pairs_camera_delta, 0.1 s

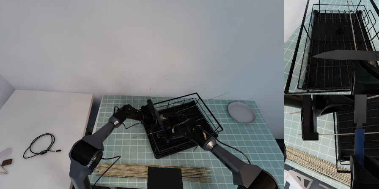R 123 211 767, -28 38 88, 95 -4 32, 15. L 77 142 842, 73 27 63, 27 74 -62, 3. Camera 925, 0 -63 -77

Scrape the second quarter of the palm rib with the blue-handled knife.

R: position x=+14 y=-4 z=+6 rotation rx=-0.9 ry=-0.5 rz=-1.1 grip=-15 | L: position x=+2 y=+0 z=-1 rotation rx=+0.1 ry=+0.1 rz=+0.0 grip=-3
